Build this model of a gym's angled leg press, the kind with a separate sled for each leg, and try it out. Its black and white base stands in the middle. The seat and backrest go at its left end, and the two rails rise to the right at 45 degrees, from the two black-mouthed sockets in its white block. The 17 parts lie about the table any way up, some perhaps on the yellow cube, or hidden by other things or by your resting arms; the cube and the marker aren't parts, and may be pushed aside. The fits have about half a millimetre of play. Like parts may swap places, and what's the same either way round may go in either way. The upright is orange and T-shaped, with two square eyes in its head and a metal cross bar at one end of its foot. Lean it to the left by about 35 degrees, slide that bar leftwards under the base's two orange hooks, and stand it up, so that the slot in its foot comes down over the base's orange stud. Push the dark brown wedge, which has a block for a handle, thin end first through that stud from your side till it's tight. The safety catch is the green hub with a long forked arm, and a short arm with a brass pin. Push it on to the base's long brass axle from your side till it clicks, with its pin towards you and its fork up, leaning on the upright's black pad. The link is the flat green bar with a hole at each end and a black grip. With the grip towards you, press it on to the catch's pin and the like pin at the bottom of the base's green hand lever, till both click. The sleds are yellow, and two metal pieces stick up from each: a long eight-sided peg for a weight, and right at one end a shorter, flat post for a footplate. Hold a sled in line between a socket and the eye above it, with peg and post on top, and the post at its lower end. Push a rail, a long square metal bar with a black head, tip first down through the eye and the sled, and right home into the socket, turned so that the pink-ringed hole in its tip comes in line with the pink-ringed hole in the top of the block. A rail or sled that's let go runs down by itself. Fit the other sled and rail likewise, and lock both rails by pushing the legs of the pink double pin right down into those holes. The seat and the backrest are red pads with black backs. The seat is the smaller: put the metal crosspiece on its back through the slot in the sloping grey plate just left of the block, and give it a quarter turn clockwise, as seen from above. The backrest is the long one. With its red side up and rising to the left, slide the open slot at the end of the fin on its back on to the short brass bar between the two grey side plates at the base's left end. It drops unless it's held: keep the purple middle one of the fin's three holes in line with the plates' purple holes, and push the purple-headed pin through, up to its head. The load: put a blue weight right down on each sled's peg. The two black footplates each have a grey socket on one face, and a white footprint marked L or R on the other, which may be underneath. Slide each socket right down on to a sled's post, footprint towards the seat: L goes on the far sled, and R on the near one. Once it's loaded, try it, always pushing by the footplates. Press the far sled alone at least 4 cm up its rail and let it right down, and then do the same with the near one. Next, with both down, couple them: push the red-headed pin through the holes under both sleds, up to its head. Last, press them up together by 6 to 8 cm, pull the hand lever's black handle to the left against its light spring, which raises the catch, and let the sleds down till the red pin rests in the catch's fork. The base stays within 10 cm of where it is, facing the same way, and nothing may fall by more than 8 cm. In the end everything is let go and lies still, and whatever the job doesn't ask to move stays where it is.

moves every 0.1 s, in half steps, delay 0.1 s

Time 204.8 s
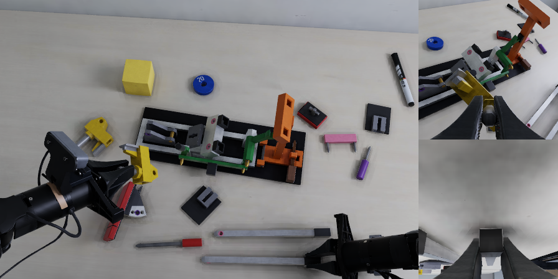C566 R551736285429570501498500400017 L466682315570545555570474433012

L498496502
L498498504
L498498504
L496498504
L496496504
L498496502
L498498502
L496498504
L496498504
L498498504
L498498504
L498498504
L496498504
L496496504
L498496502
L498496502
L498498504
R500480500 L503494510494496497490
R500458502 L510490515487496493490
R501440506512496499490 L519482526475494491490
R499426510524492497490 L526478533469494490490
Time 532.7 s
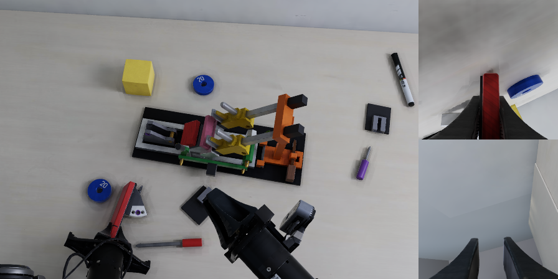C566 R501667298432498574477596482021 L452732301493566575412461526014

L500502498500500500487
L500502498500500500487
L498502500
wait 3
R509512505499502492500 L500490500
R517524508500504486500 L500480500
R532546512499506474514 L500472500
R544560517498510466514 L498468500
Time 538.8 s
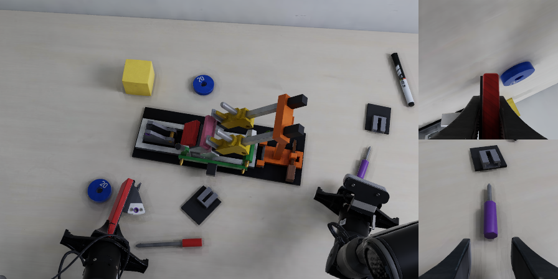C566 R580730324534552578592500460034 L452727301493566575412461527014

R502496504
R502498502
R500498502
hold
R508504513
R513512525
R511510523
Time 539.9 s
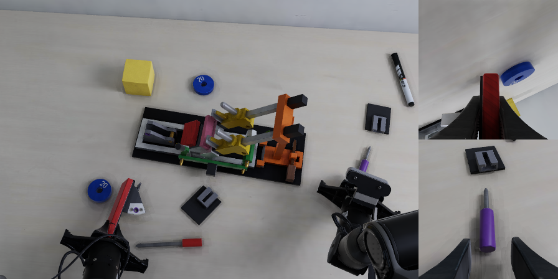C566 R583733328536552578591499459034 L452727301493566575412461527014

R504504516
R504504518
R504506518
R504506518
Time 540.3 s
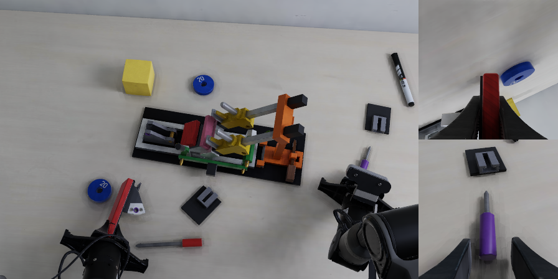C566 R583734330536551578591499459034 L452727301493566575412461527014

R504506516
R501504512
R499502508
R498500504502500502465
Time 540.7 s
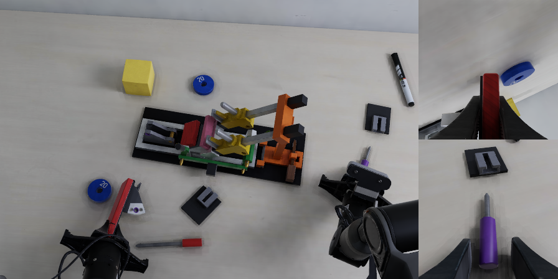C566 R584735332536551578591499459034 L452727301493566575412461527014

R498498504502500502465
R498498502502500502480
R498498502502500502487
R498498502502500502487
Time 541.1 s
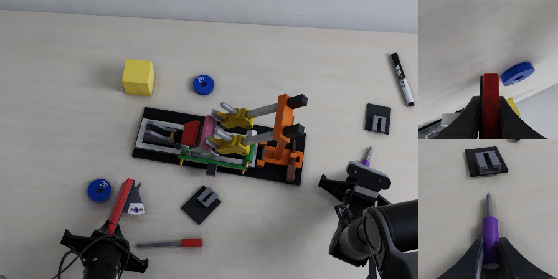C566 R584735332536551578591499459014 L452727301493566575412461527014

R498498502502500502487
hold
hold
hold
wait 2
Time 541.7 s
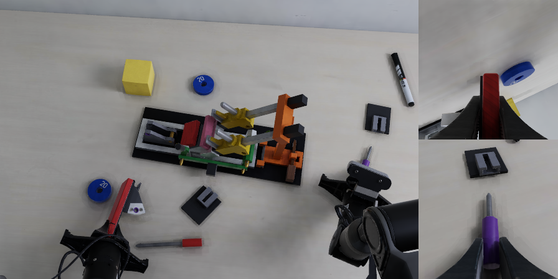C566 R584735332536551578591500459014 L452727301493566575412461527014

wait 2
L500498502501496494490
L500496504501492488490
L503492506499484478490
L503490508500480470490
L505488509500476462490
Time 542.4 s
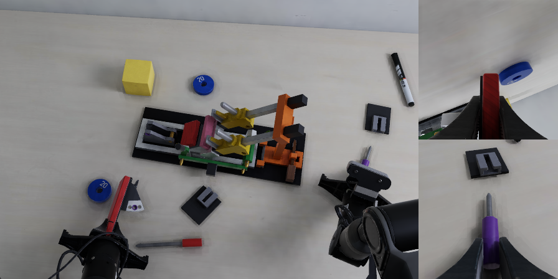C566 R584735332535551578591500459014 L452726301493566574408466522014

L505488509499474458490
L507488509499476458490
L509488509499478458490
L509488509499478458490
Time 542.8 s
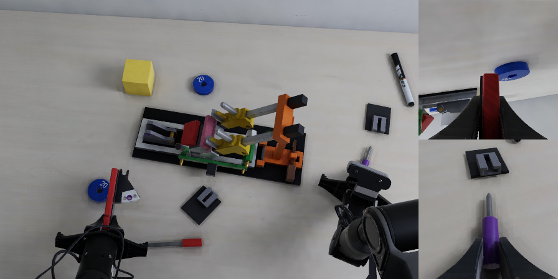C566 R584735332535551578591500459014 L452723303496567574401487506014

L511490509499476458490
L511492507497476458490
L513494507495476458490
L517494506493478457490
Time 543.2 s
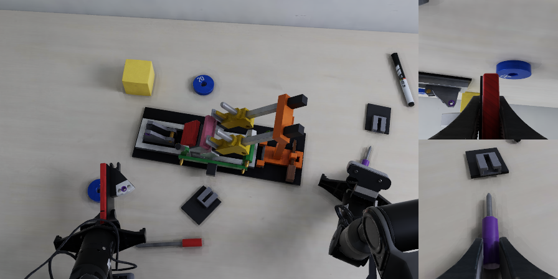C566 R584735332535551578591500459014 L452721305499567574401509491014

L521494508493478457490
L523494507493478455490
L525492507493478455490
L527492507493478455490
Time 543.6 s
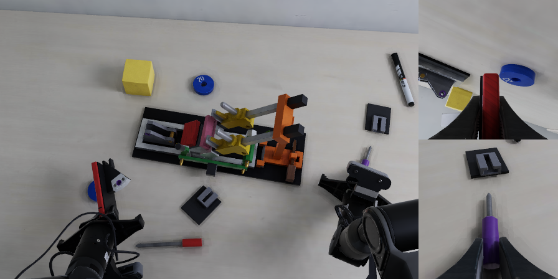C566 R584735332535551578591500459014 L453720307503569572408530476014

L527492507491478457490
L529492507491478457490
L529492509491478455490
L529490509491478455490
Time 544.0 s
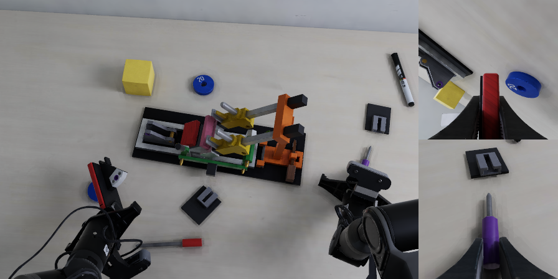C566 R584735332535551578591500459014 L455719309508570571422548461014

L531488508491478455490
L531488508489478455490
L531486510489478455490
L531486510489480455490
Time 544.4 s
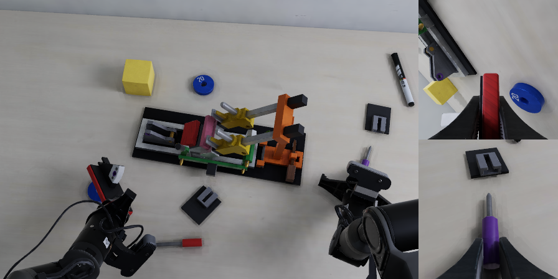C566 R584735332535551578591500459014 L457717311513571569441562448014

L533484510489480455490
L533482510488480453490
L534482512488480453490
L532480512489480455490
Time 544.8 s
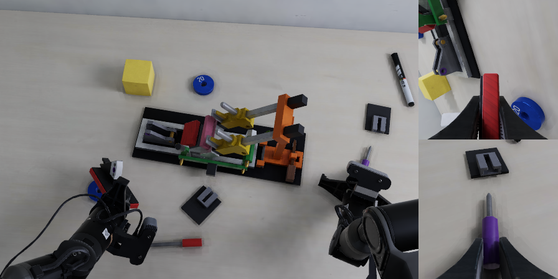C566 R584735332535551578591500459014 L459715313519571568465569437014

L532478514487480455490
R500478500 L532476514487480455490
R502456500 L532476514486478453490
R493432495507504507490 L528478513487480455490
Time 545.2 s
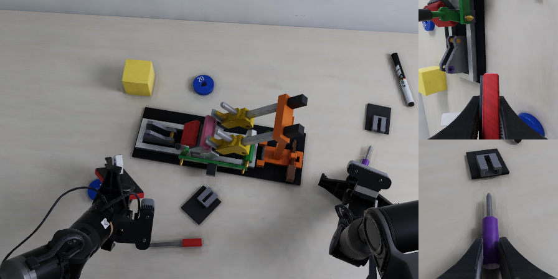C566 R584733333535551579591501459014 L462713316525570567489571430014

R487422489512506513490 L526478513487482457490
R484430484514508516490 L525480511490486465490
R479434474512506519490 L523478511492488467490
R476432467513504523490 L524478513492488467490
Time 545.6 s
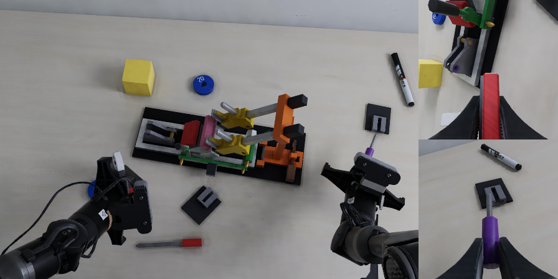C566 R582720333534545582590511457014 L463710318530569566512566426014

R476436467513504525490 L522478514490488469490
R470436469515502526490 L520476516490486469490
R465436474515500528490 L518476518490484467490
R469448477513500527490 L516480514490486469490
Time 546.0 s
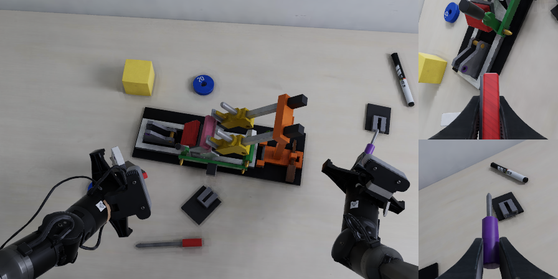C566 R577708330530540586586527457014 L463707322532567567529561426014

R464448488513498525490 L514482514493488473490
R458444499513496527490 L512484513493490475490
R453440508515494526490 L512484515493490477490
R448434516517492524490 L530488498491502477490
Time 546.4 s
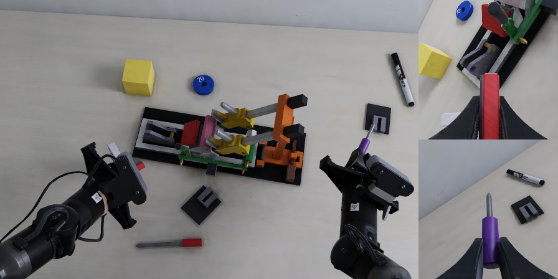C566 R571698329524536590581543461014 L463705325533565569543554428014

R444432523517492522490 L548490484491514477490
R443430525517492522490 L563492472489524475490
R460452517510494517490 L552494478489520479490
R458452517510494515490 L537492488492510483490
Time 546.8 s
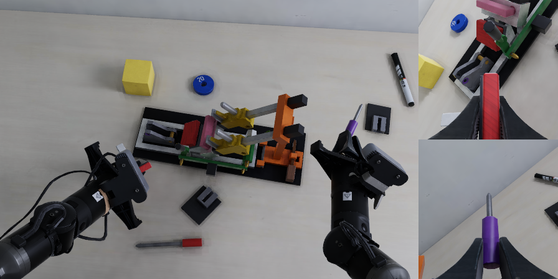C566 R563688334517529594577555469014 L467704323542563565545547424014

R452448522510492515490 L522492497492502487490
R443436527514490516490 L514492502495500489490
R456454519509492511490 L514496500495502491490
R454460520507492509490 L513492507492498485490
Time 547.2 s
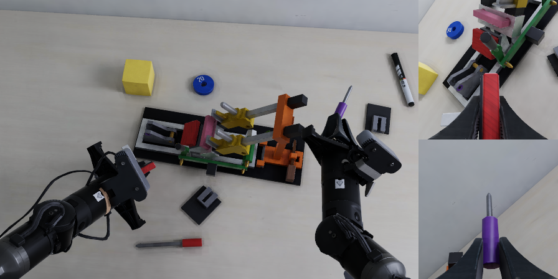C566 R556679338512523597573564476014 L469703323545562564547544423014

R446462522507490511490 L512486513489492479490
R435454528508488513490 L510480519487488473490
R450468520505490509490 L512484513489492479490
R441476515503490510490 L514486512489494479490
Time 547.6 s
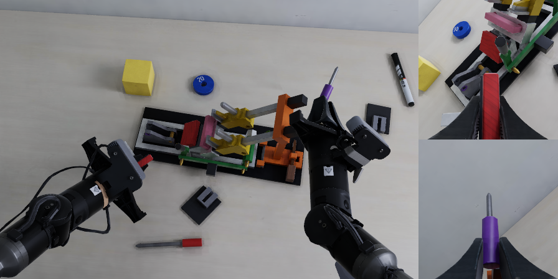C566 R548671342507517598570569483014 L468701326546561565556537426014

R429480514501486510490 L514486512489494475490
R415476514501484510490 L512482517487490471490
R439482509501488508490 L514486512489494477490
R434496504497486506490 L514484512489494475490
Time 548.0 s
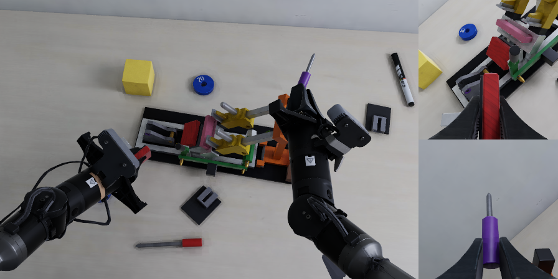C566 R538666345501515599567573489014 L467699329547559566564528429014

R421506499495484505490 L514482514489494473490
R409508497495482505490 L514478516486492469490
R429508496494484503490 L516482512489496475490
R432516490494484499490 L514482512489496473490
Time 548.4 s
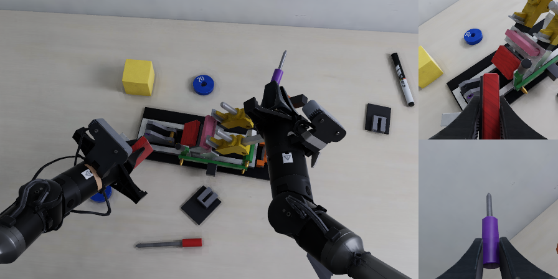C566 R527666345493515599565576492014 L466697332549556566572517432014

R426524485492484497490 L512482513489496473490
R415532482490482497490 L512480517486494469490
R436524485492486497490 L514482512489496473490
R439528481492486497490 L514482512489496473490
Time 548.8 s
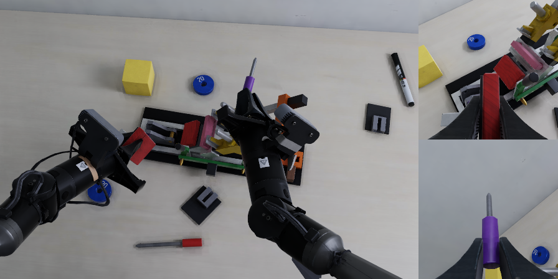C566 R516670343486519597565575495014 L466695335552554566576506436014

R434536474491484495490 L512482515487496471490
R426544470489482495490 L510478519486494467490
R441534477491484495490 L512482513489498473490
R444536472491486495490 L512484513489498473490
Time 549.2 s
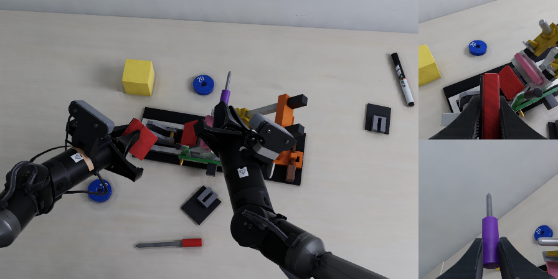C566 R506675340480523595568574496014 L465693338554551567580493440014

R442542467489484495490 L508484517487496471490
R437550461487482493490 L507482521484494468490
R450538470491486495490 L510484515487498473490
R452542465491486493490 L510486515487498473490
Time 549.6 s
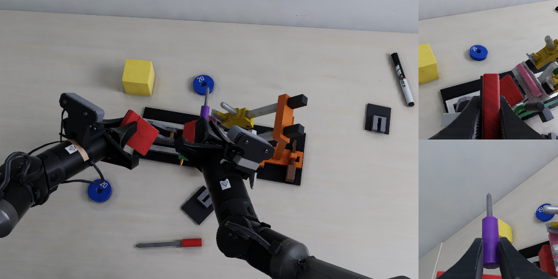C566 R498682335474528592570571498014 L463692341556549567582481446014

R449548460489486491490 L508488517487498471490
R444556454489484491490 L505490522484496470490
R458542465491488493490 L508490515487498475490
R457544463491488493490 L506492515487496475490
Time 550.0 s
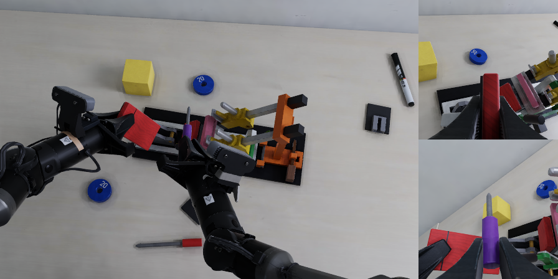C566 R490689329469534589573568500014 L462692345558548566582468452014

R453550457489486491490 L504496520485496474490
R448558454489486491490 L503500524482494470490
R457542463491488493490 L506496517485498476490
R457544463493490493490 L506502517485496476490
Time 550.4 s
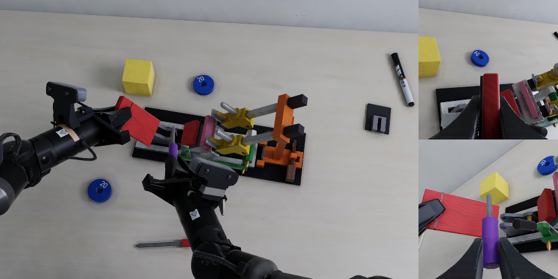C566 R484697323465539585576565501014 L460693348559547566581457459014

R453548461491490493490 L504508520483496476490
R449560458491490493490 L503516524479496474490
R462544468493492495490 L506508517485498478490
R459546479496498498490 L506508515485498478490
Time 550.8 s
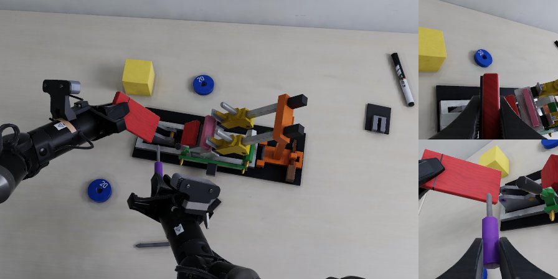C566 R477705318463544582579562503014 L458696352559548565578447468014

R454550487498502500490 L506510515485498478490
R451558492498506500490 L506512517483496478490
R458554517501514506490 L504512518483494478490
R465544540503520512490 L506510515485496478490
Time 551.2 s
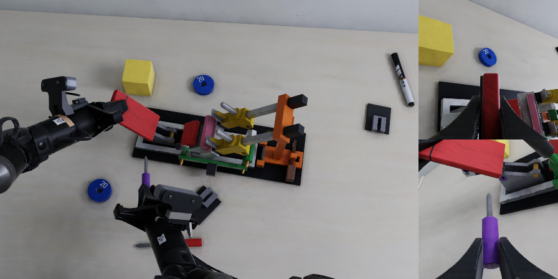C566 R470714316464545582579561501014 L457700355559549563576439476014

R477530543503520512490 L508506513489498479490
R490522548503522512490 L507508509490498483490
R495518545503520510490 L507510507490500485490
R497516543503518510490 L507512507490500485490
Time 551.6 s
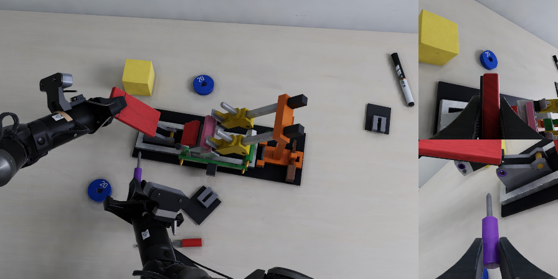C566 R465720322471541586576565495014 L456701357560549563572433483014

R500512532503514508490 L507510505490500487490
R503510526503512506490 L508506501493502489490
R503508522503510506490 L510500501495502489490
R503508522503508506490 L512498501497504490490
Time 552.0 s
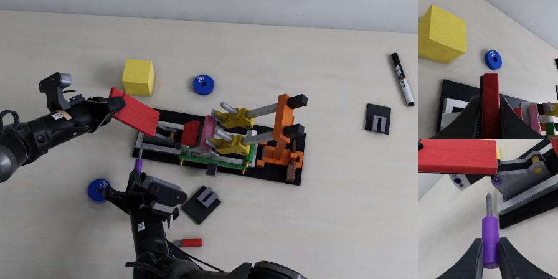C566 R465723327476538589573568491014 L455704358560550563571430488014

R502508520503508506490 L512496501497504490490
R502504516500506504490 L514494500499504490490
R502502514500506504490 L514492498499504490490
R502504516502506504490 L514492498499506490490
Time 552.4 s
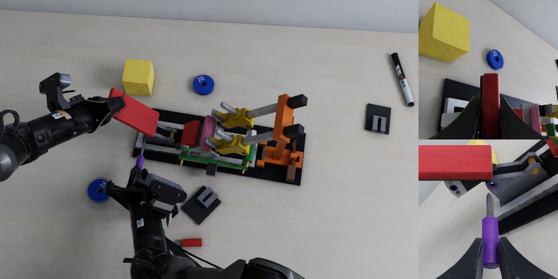C566 R465724330478537590571570489014 L455705358560550562570430490014

R502506516502506504490 L514490498499504490490
R503504512 L514490498501506492490
R503500508 L514490498501506492490
R502496504 L514490498501506492490
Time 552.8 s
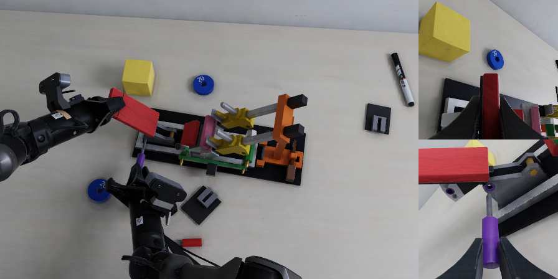C566 R465726331480535591570571488014 L454705359560550562570429490014

R500496504 L516490498501506492490
R500496504 L516490498501506492490
R500496504 L514490498501506492490
R500496504 L514490498501506492490
R502496504 L516490498501506492490
L516490498501506492490
L514490498501506492490
L516490498501506492490
L516490498501506492490
L516490498501506492490
L516490498501506492490
L516490498501506492490
L512490499501504492490
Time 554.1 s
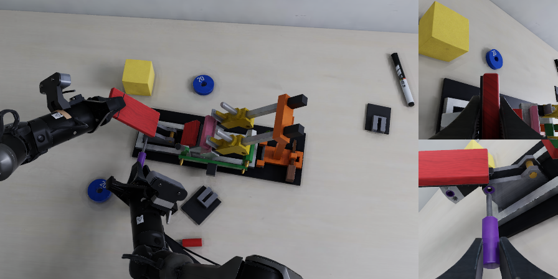C566 R465726332481535592569571487014 L455705359561550562569429490014

L508492497
L504496500
hold
hold
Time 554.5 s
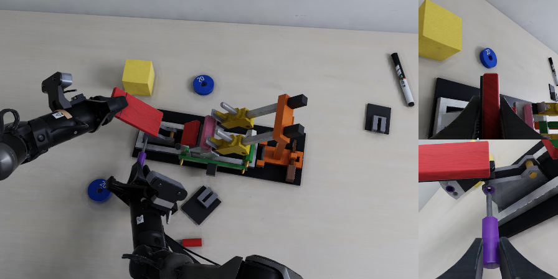C566 R465726332481535592569571487014 L456704358563548561567427488014

L506502499
L508504499
L512506497
L512508499
L512508499
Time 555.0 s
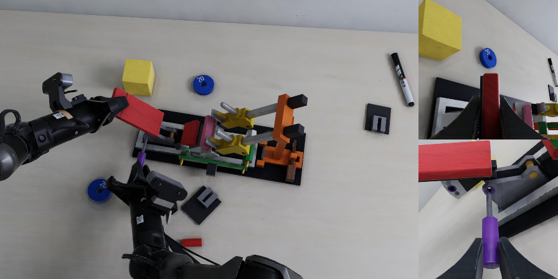C566 R465725332480535592569571487014 L457704358563548561567427488014

L508508499
L504508498
L504512496
L505512495
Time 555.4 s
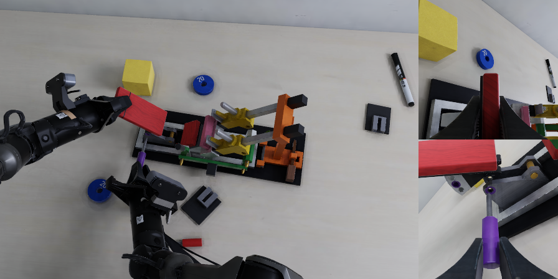C566 R465725332480535592569571487014 L458704359563546562566426488014

L505514493
L505514493
L505516493
L503516494
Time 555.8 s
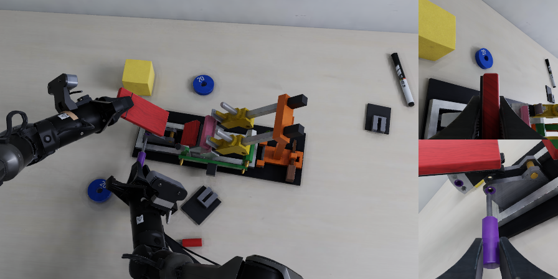C566 R465725332480535592569571487014 L459705359564546562566426488014

L504516496
L502514496
L501512494
L501510494
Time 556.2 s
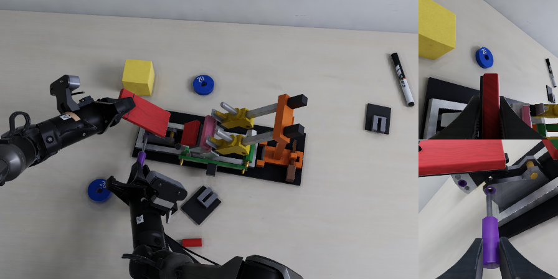C566 R465725332480535592569571487014 L460706359564546562566426488014

L499510494
L499510494
L499510494
L499510494
L499510494
L500510496
L500510496
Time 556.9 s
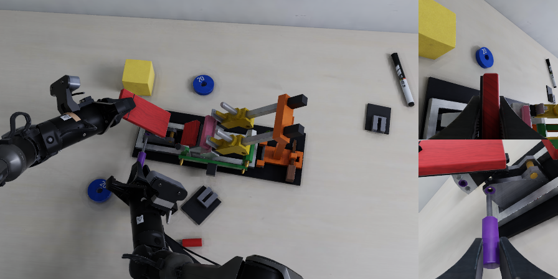C566 R465725332480535592569571487014 L460706358563546562566426488014

L500508496
L500508496
L500508496
L500508496
L500508496
L500508496
L500508496
L500508496
L500508496
L498508496
L498508496
L498508496
L500508496
L500508496
L498506496
L494502497
L488496497
L482492500
L480488500
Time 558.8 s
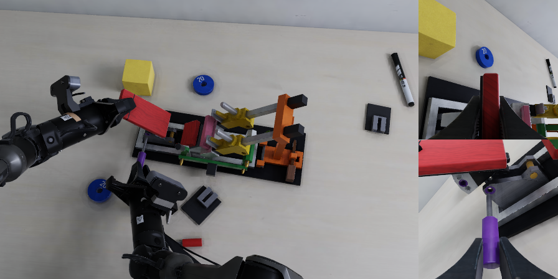C566 R465725332480535592569571487014 L460706358563547562566426489014

L484488502
L488488503
L492488503
L492488503
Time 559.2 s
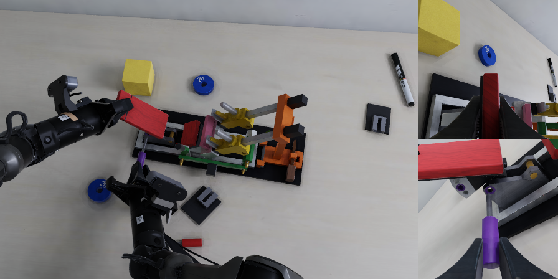C566 R465725332480535592569571487014 L458706358563548561566426490014

L492488503
L492488503
L492488503
L492488503
L494490503
L496492502
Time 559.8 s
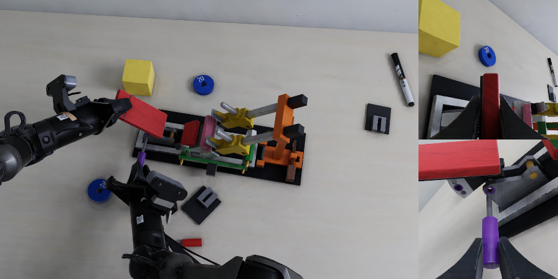C566 R465725332480535592569571487014 L458705358563548561566426489014

L498494502
L498496502
L500496502
L500496502
